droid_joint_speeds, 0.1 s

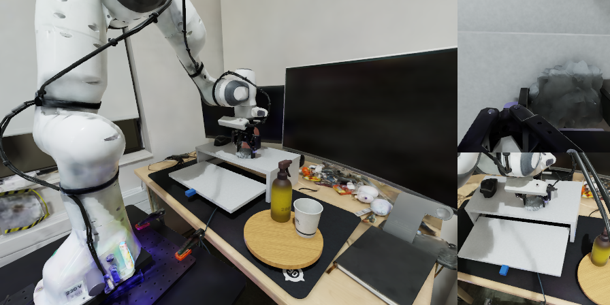R joints 1 13 -9 -124 4 139 -3, 561 -79 146, 2 3 -100, 17 99 3, 75. Camera -139 -500 449, 76 56 -33, 58 -81 -5

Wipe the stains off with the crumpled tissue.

[0.00, -0.12, -0.01, 0.13, -0.03, -0.24, 0.02, 0.00]
